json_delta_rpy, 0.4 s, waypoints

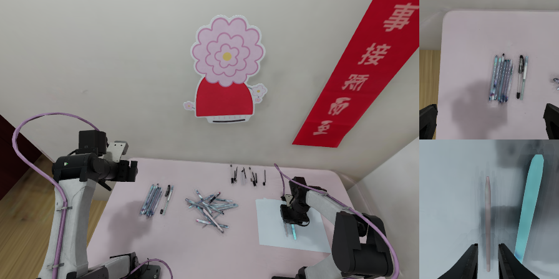R 242 -312 33, -9 1 -100, -2 -100 -1, 16. L 276 361 312, 48 3 -88, 4 -100 -1, 90. Camera -45 42 896, 65 3 -76, 7 -100 3

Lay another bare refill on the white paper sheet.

{"right": {"position": {"x": 1.6, "y": 50.5, "z": 50.5}, "rotation": {"roll": -0.3, "pitch": -1.3, "yaw": -7.9}, "grip": 0.19}, "left": {"position": {"x": 0.0, "y": -0.1, "z": 0.0}}}
